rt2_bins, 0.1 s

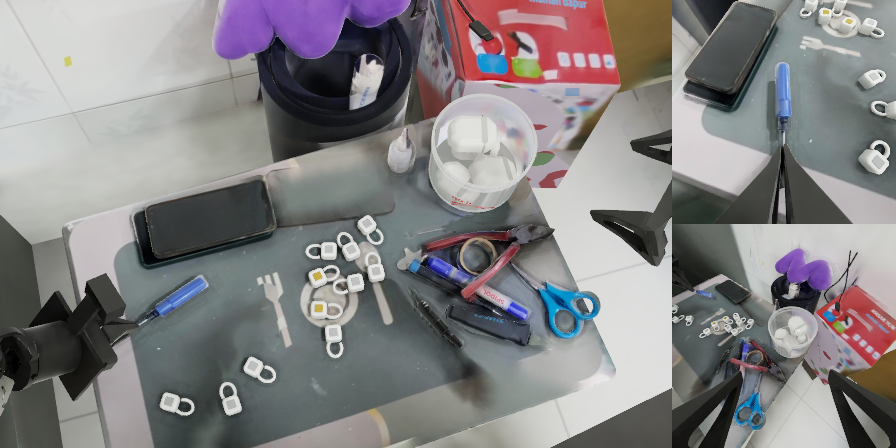R 363 -319 199, 71 44 -55, 53 -85 0, 89. L 491 216 26, 12 -67 -73, -99 -17 -1, 3. Camera 175 94 984, 32 -15 -93, -43 -90 0

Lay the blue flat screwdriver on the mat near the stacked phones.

0 128 128 128 128 128 128 3 128 128 127 128 128 128 255
